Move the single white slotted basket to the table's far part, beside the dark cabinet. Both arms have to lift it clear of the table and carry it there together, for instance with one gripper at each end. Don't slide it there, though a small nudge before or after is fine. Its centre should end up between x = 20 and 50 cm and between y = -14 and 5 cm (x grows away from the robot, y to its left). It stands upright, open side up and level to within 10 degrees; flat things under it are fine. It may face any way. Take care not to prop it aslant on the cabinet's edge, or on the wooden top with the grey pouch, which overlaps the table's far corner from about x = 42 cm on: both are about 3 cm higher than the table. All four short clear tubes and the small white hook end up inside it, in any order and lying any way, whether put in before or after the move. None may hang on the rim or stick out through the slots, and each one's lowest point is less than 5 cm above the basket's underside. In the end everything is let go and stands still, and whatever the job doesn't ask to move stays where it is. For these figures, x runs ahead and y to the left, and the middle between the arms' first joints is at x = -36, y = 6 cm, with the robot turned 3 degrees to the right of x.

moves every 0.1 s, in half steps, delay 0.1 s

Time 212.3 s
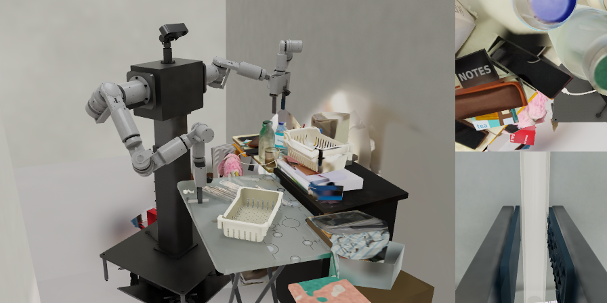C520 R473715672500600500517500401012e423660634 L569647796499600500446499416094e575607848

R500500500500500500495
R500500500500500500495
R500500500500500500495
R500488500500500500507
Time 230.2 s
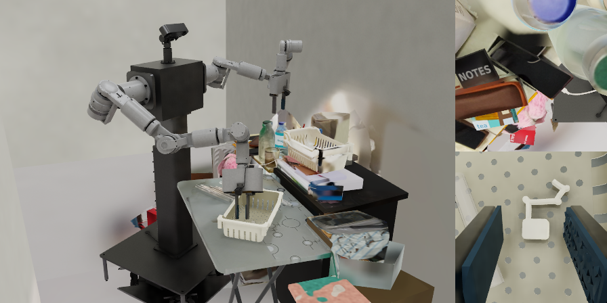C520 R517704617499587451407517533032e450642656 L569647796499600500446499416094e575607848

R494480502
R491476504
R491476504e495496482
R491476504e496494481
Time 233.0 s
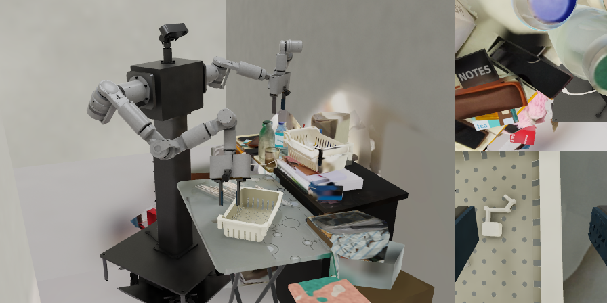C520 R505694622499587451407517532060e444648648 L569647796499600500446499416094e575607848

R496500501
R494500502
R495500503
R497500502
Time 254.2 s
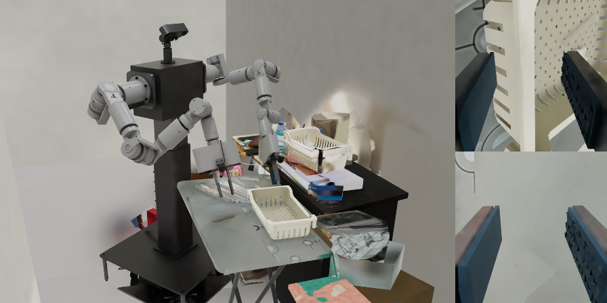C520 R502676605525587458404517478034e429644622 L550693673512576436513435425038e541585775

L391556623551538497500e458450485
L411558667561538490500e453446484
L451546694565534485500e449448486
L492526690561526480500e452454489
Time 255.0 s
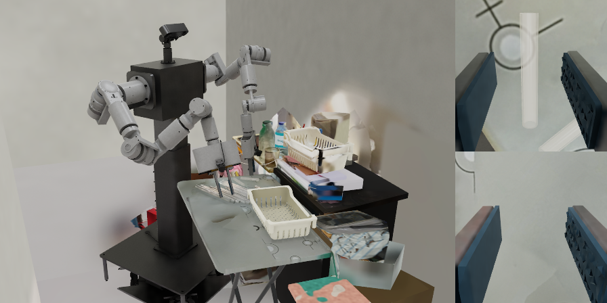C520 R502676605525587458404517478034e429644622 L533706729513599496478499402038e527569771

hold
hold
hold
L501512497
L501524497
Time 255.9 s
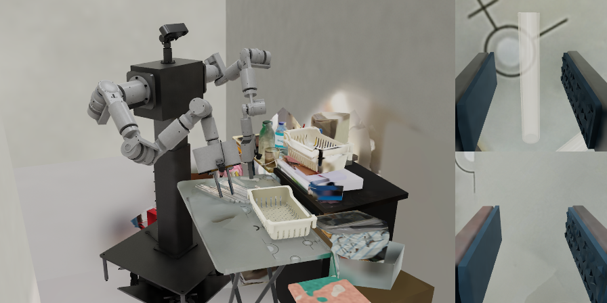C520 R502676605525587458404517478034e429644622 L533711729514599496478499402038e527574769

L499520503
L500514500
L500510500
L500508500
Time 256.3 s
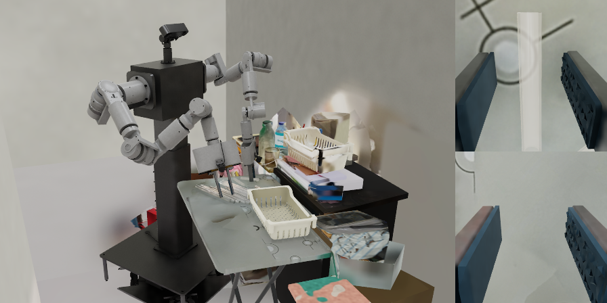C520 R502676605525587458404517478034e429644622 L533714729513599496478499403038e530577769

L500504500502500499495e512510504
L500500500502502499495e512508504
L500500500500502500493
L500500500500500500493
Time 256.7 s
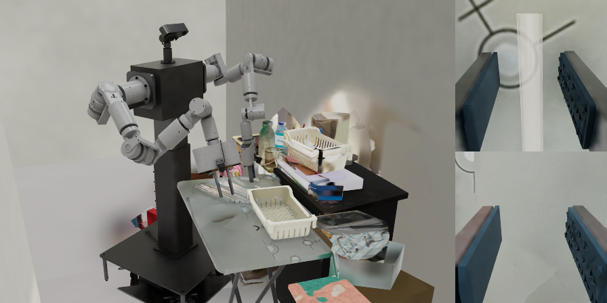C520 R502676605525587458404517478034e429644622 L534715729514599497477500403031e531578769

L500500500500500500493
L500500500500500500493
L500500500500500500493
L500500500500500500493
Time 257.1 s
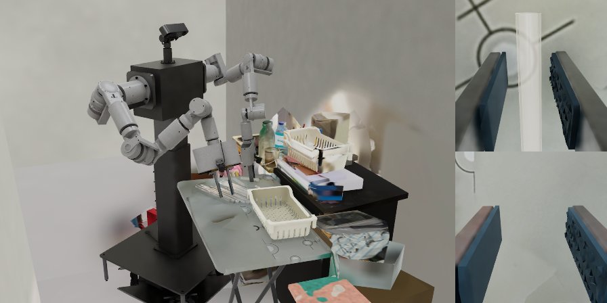C520 R502676605525587458404517478034e429644622 L533715729514599497477500403022e531578769

L500500500500500500493
L500500500500500500493
L500500500500500500493
L500500500500500500494
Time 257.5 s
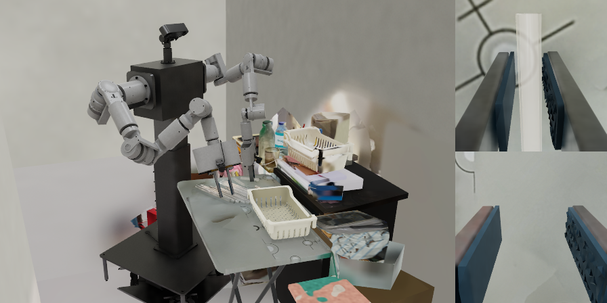C520 R502676605525587458404517478034e429644622 L533715729514599497477500403013e531578769

L500500500500500500495
L500500500500500500495
L500500500500500500495
L500500500500500500495
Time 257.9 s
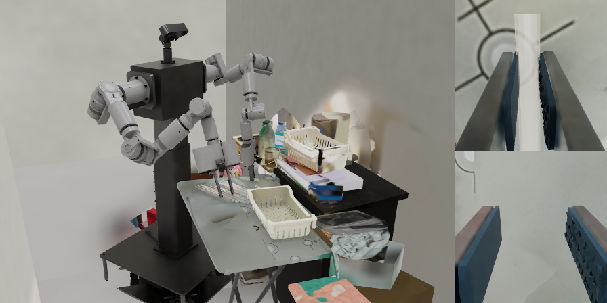C520 R502676605525587458404517478034e429644622 L533715729514599497477500403010e531578770

L500490500500500500507
L500478500
L500474500
L500472500
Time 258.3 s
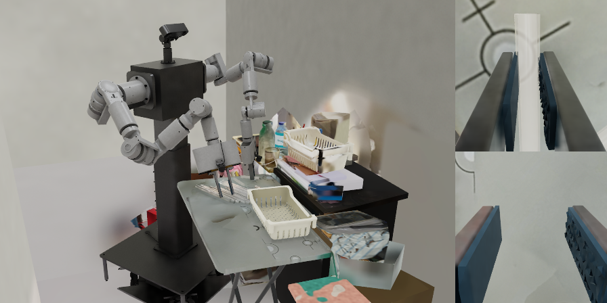C520 R502676605525587458404517478034e429644622 L534711729514599497477500403011e531576771

L502472499e516486516
L502472499e519490516
L500474500
L500486500
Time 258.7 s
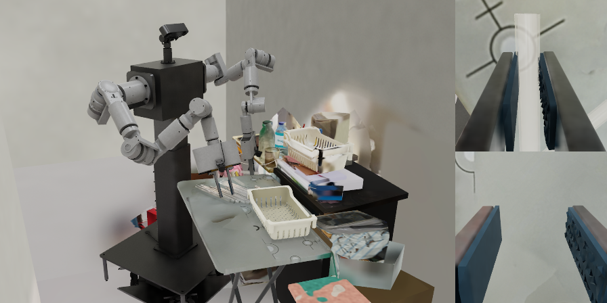C520 R502676605525587458404517478034e429644622 L534705728514599497477500403011e533573773

hold
hold
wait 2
L507500478496506498500e502506499
L523498421483524492500e500516493
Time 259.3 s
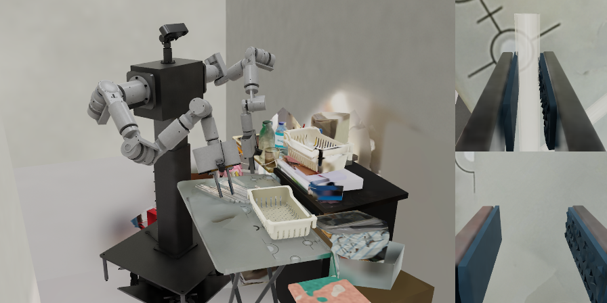C520 R502676605525587458404517478034e429644622 L534705727514599495475499403011e533574773

L540490354469546483500e495526486
L546474306459562472500e493538478
L542452282456572464500e490544478
L531428280456574457500e489548476
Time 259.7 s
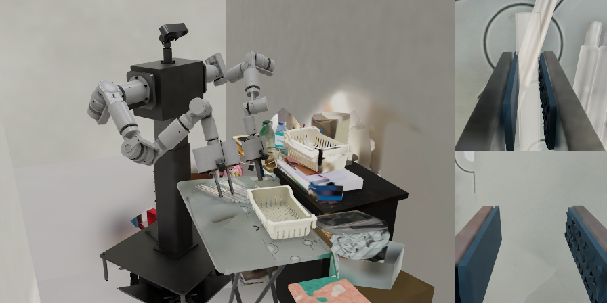C520 R502676605525587458404517478034e429644622 L544698687523588459433484427011e532580770

L516412297457568452500e485546479
L504412335464558454500e488542482
L498424380472544463500e489532488
L494454434484526477500e493518493
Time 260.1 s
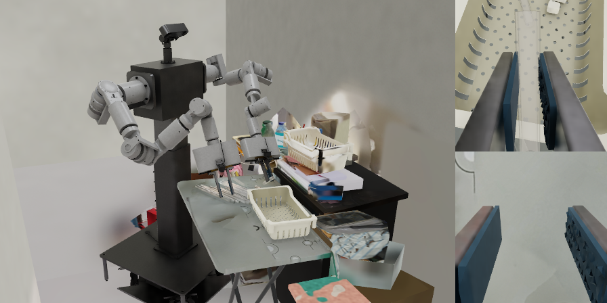C520 R502676605525587458404517478034e429644622 L546680651523564427406496467011e530588766

L497484478494508492500e498506497
hold
hold
hold
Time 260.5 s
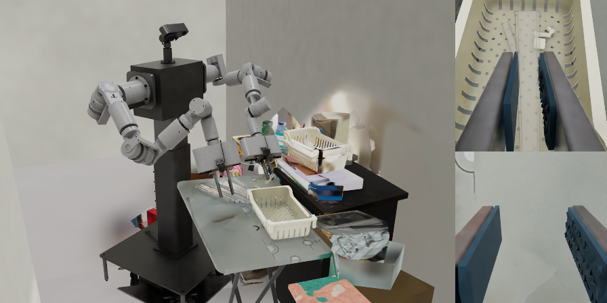C520 R502676605525587458404517478034e429644622 L546678648523561424404499471011e529590766

hold
L502512499
L502524496
L501528497
L501528497
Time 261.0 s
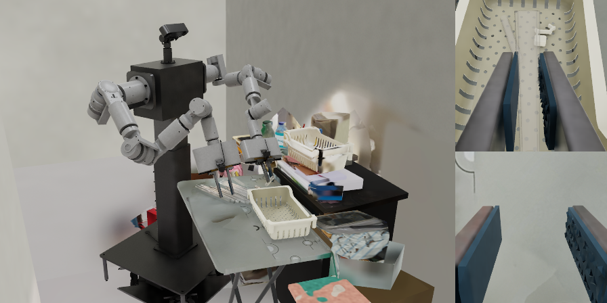C520 R502676605525587458404517478034e429644622 L546682648523561425404499470011e529593765

L501522497
L499522498
L501526497
L502528496
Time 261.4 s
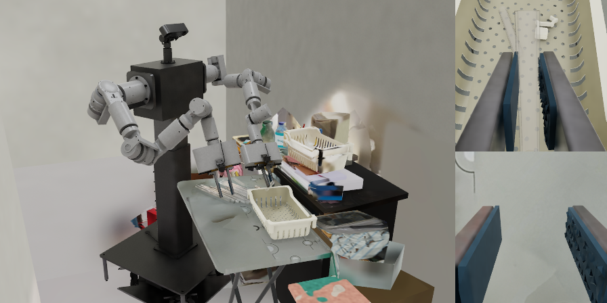C520 R502676605525587458404517478034e429644622 L547687647523561424404500471011e529598764

L499530496
L499522498
L499522498
L501528497e509542506
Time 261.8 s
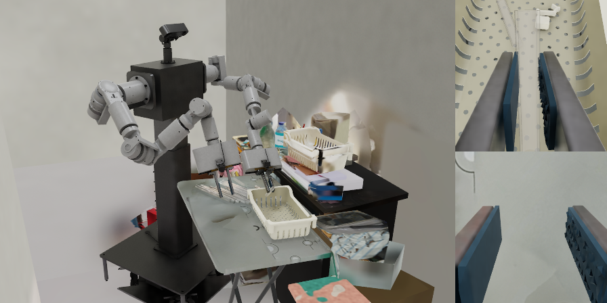C520 R502676605525587458404517478034e429644622 L547692646523561424404500471011e529605764

L501530497e508546509
L498532497
L502524499
L500522500
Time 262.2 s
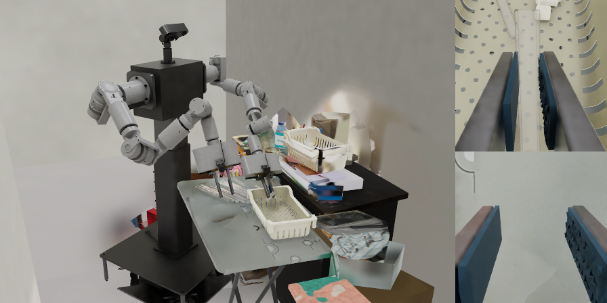C520 R502676605525587458404517478034e429644622 L547698645523562425404500471011e529613765

L500524500
L498526501
L497524502
L498512501500502500514
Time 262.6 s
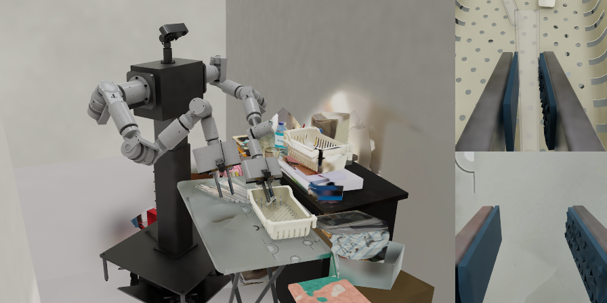C520 R502676605525587458404517478034e429644622 L547703646523562425404500470011e528618766

L500504500499502498514
L499500498500500500507
hold
hold
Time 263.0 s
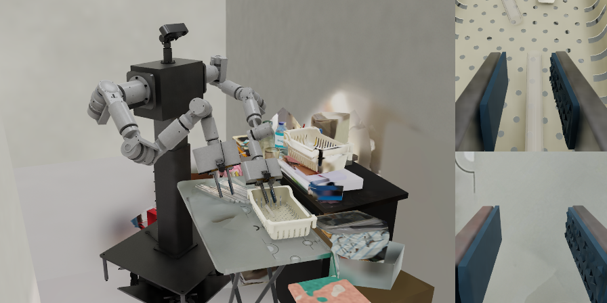C520 R502676605525587458404517478034e429644622 L547703645523561424404501472024e528619766

hold
L498488501
L499476503
L501470502
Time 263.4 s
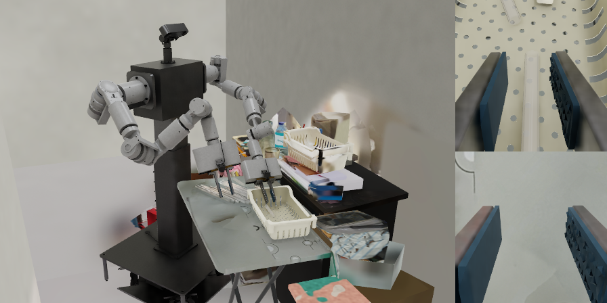C520 R502676605525587458404517478034e429644622 L547701646523562424404500471024e529616766

L501472502
L499470503
L499476503
L501476504499500498508e511480505
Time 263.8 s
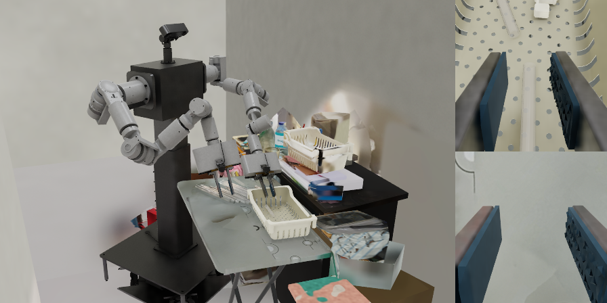C520 R502676605525587458404517478034e429644622 L546695646523561424404500471024e530608765

L498474508500500500508e512474507
L498474511
L497472509
L498476508
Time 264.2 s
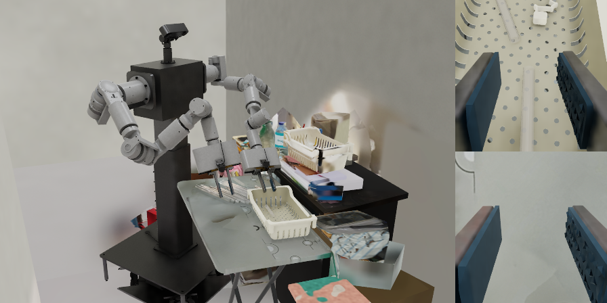C520 R502676605525587458404517478034e429644622 L546690649522562424404499471032e531602766

L500476507
L498474508e519484514
L497472509e524490517
L500472510
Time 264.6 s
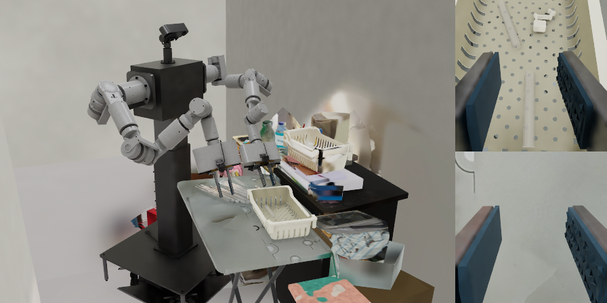C520 R502676605525587458404517478034e429644622 L545685651522562425404499471032e533596767

L498474511
L498474508
L499486503e511498509
Le511510505
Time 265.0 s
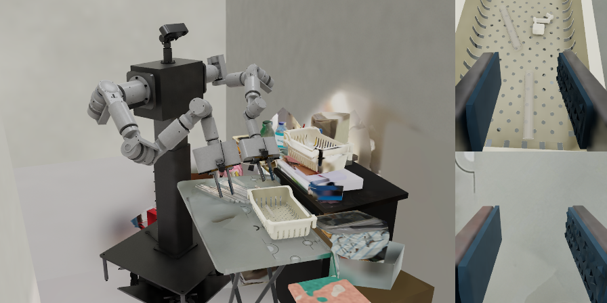C520 R502676605525587458404517478034e429644622 L544680652522561424404500472032e535592769

hold
hold
hold
L494508509501498502500e500500500
L481528532507494507500e504496502
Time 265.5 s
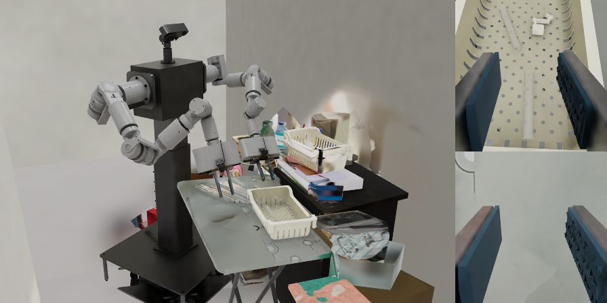C520 R502676605525587458404517478034e429644622 L544681653523562425405499470032e536593770

L465552565518492512500e507492507
L447568597523488516500e512490511
L438570622527486518500e516488513
L436564641530486516500e517486515
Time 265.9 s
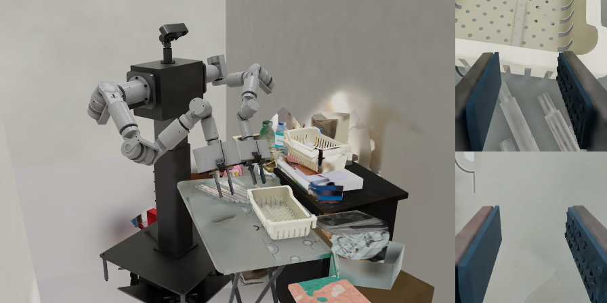C520 R502676605525587458404517478034e429644622 L533695673520576438408494462032e538591772

L437554652531486513500e516486516
L441540652529488507500e516488516
L453526641525490505500e515490514
L464514621519492504500e512488514
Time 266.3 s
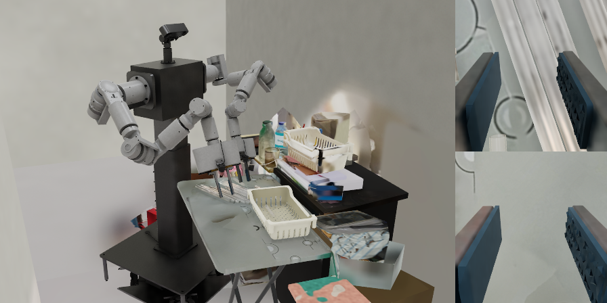C520 R502676605525587458404517478034e429644622 L520705706519589458413496452032e542588775

L480504591514494500500e508492509
L489500551508498497500e503496505
L495500518e501500502
hold
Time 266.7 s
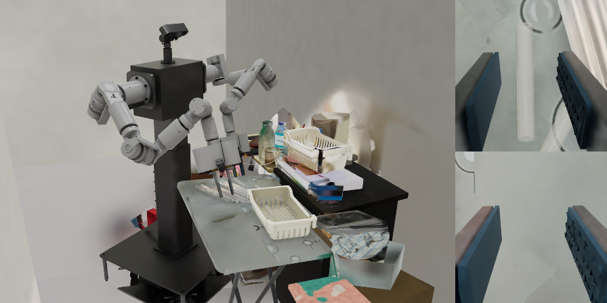C520 R502676605525587458404517478034e429644622 L518705719521591465414500449032e543587776

hold
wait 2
L505508494
L509518489
L511522488499502503500
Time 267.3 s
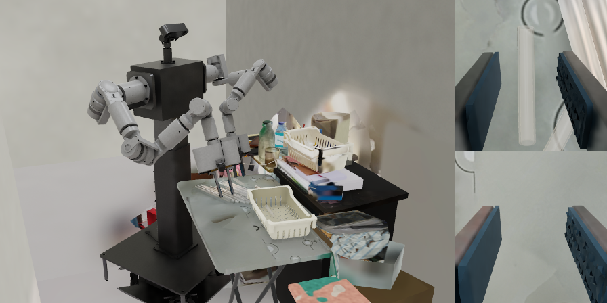C520 R502676605525587458404517478034e429644622 L518707718521591465414500449032e544589777

L508522487e517534508
L504522495e513538505
L500524500
L500518500
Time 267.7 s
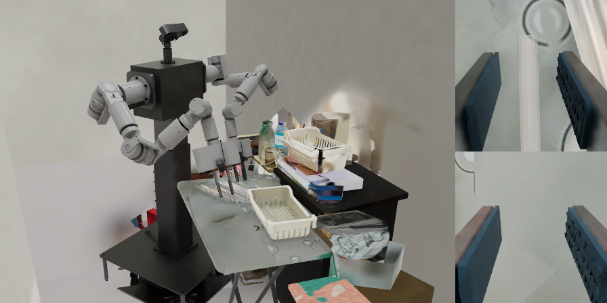C520 R502676605525587458404517478034e429644622 L520711716519591464414499450032e545594777

L498512501
L500510500
L500508500e509524506
L500504500500500500495e509522506
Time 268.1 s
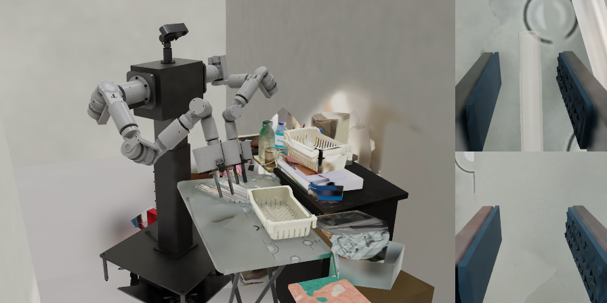C520 R502676605525587458404517478034e429644622 L519714716519591464413499450032e546597777

L498502501500500500495
L499500498500500500493
L500500500500500500493
L500500500500500500493
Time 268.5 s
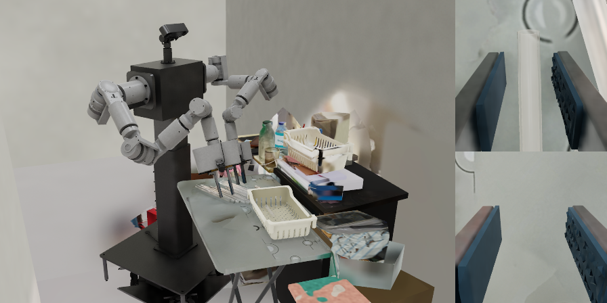C520 R502676605525587458404517478034e429644622 L520714716520591464414499450024e547599778

L500500500500500500493
L500500500500500500493
L500500500500500500493
L500500500500500500493
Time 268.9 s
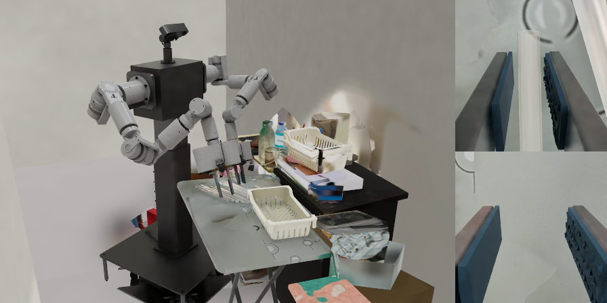C520 R502676605525587458404517478034e429644622 L520714716520591464414499450015e547599778

L500500500500500500494
L500500500500500500495
L500500500500500500495
L500500500500500500495
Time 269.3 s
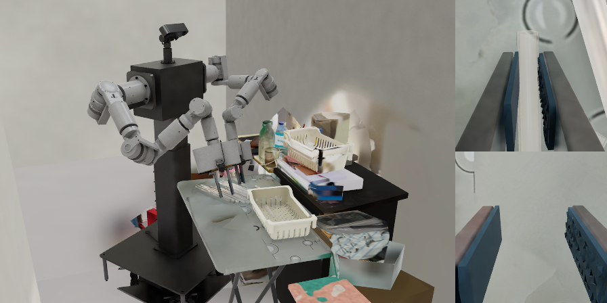C520 R502676605525587458404517478034e429644622 L520714716520591464414499450010e547599778

L500500500500500500495
L500490500500500500507
L500478500
L500472500
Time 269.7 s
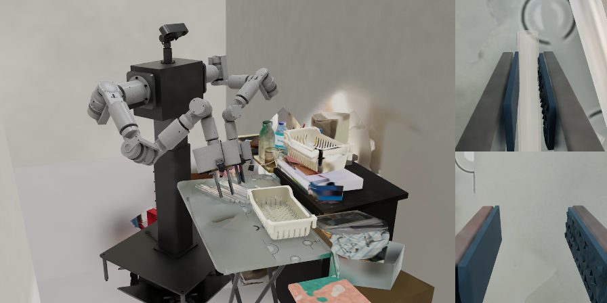C520 R502676605525587458404517478034e429644622 L520712716520591464414499450010e547598778

L499472503
L499474503e511494512
L501476502e511500512
L501476502
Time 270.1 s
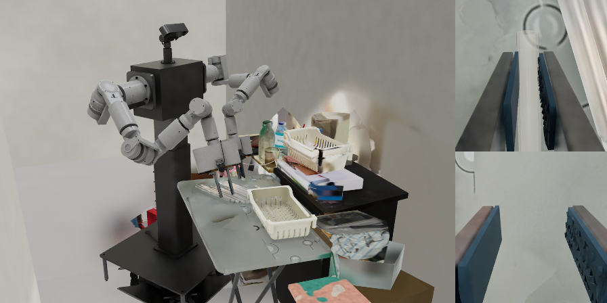C520 R502676605525587458404517478034e429644622 L520706716520591464414499450010e548594780

L499474503
L499474503
L501476502
L501488502
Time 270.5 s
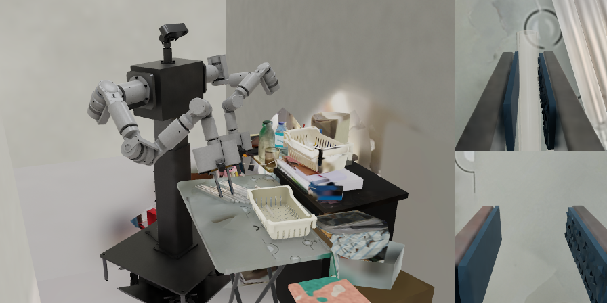C520 R502676605525587458404517478034e429644622 L519701717520591464414499450010e549592781

Le504508502
Le504510502
hold
hold
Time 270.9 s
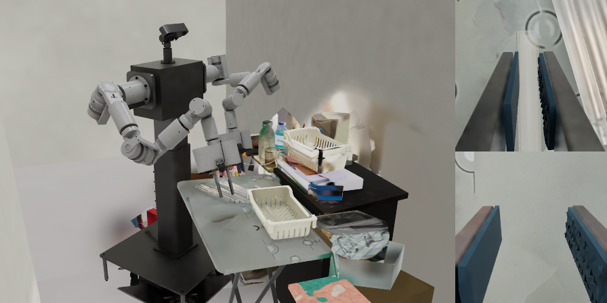C520 R502676605525587458404517478034e429644622 L519700717520591464414499450010e550592782

hold
L503500491e498500497
L512502468493498500500e493498493
L525504437484496499500e487498487
L537504409479498497500e481498479
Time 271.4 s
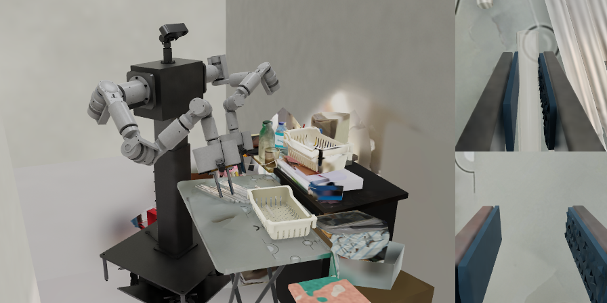C520 R502676605525587458404517478034e429644622 L522701710520589460415496448011e548592780

L551498390475500495500e477496477
L560488379471502493500e472498473
L564480371469508490500e468498471
L566468370470514489500e465498470
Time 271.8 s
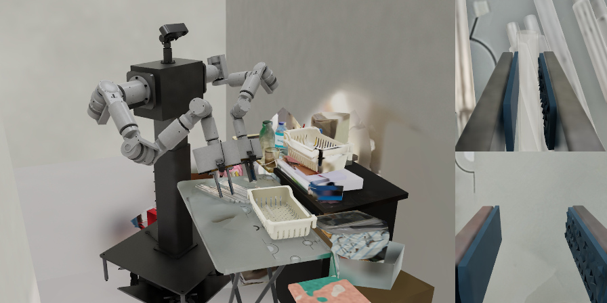C520 R502676605525587458404517478034e429644622 L535699684524577441413489451011e542591775

L563458377472516488500e466498472
L554450391475520485500e465500473
L542448406480524485500e467500477
L532446420484524484500e469500480
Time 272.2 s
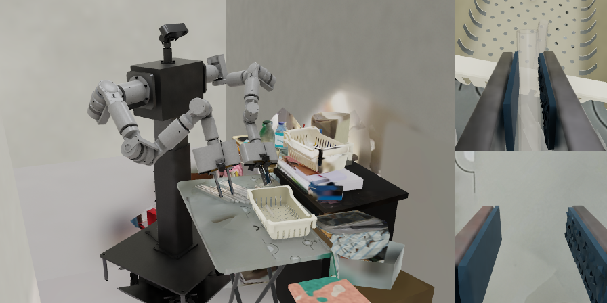C520 R502676605525587458404517478034e429644622 L548688659521562424406490467011e535591769

L522452436491524484500e473500482
L514462454495520486500e478500486
L507470468497514492500e486502490
L503484483499508496500e492502496
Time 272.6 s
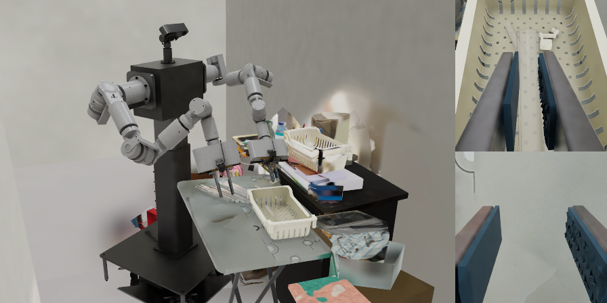C520 R502676605525587458404517478034e429644622 L551680649515556419402497480011e530591766

L499496496499506496500e500502500
hold
hold
hold
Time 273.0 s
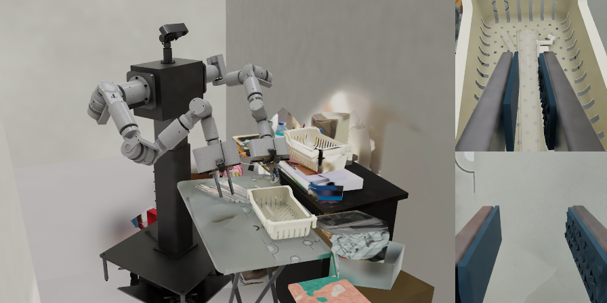C520 R502676605525587458404517478034e429644622 L551679648514556418401500484011e530591766

hold
L501512497
L502524496
L501528497
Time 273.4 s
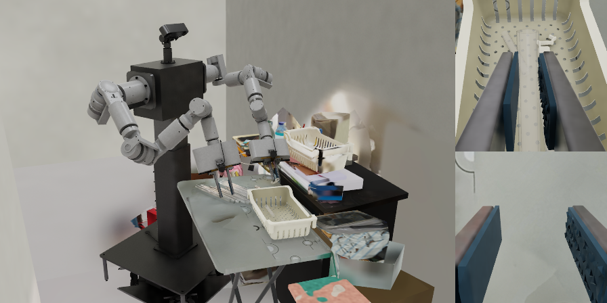C520 R502676605525587458404517478034e429644622 L552681647514556418401500483011e530593766

L501530497
L501524497
L501524497
L502526496
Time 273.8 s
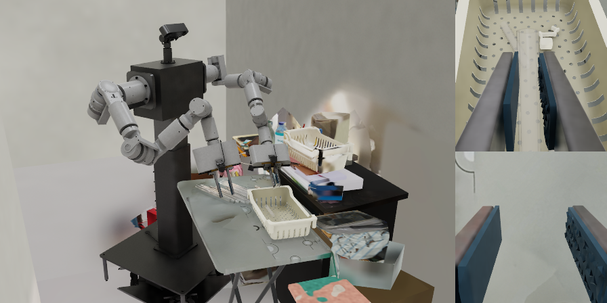C520 R502676605525587458404517478034e429644622 L552686647514556418401500483011e530599765

L501528497
L501530497
L502524499
L503522498
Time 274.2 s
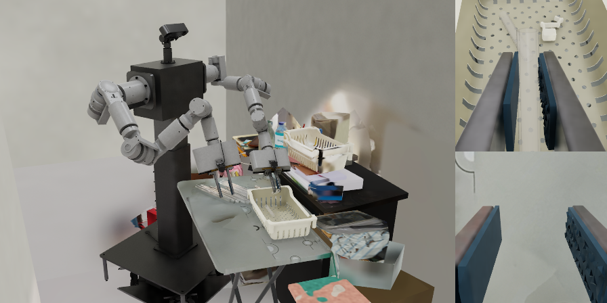C520 R502676605525587458404517478034e429644622 L553692646514556418401499483011e529605764

L502526496
L501530497
L501530497
L499524498
